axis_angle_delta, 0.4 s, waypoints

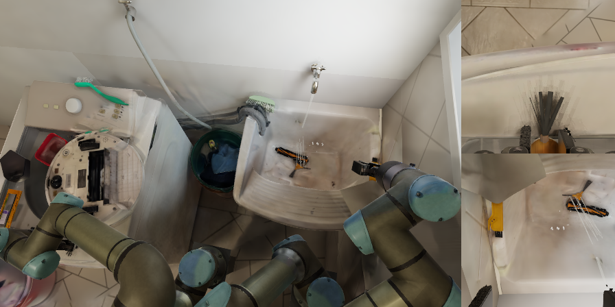R 378 -272 613, 49 1 -87, 0 100 1, 88. L -20 689 392, 3 -1 -100, -2 100 -1, 24. Camera 72 6 1391, 33 16 -93, 20 -97 -10

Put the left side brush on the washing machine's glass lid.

left position: 0.0 0.0 -0.5; rotation: -0.73 0.10 0.67 0.2; gripper: 0.0
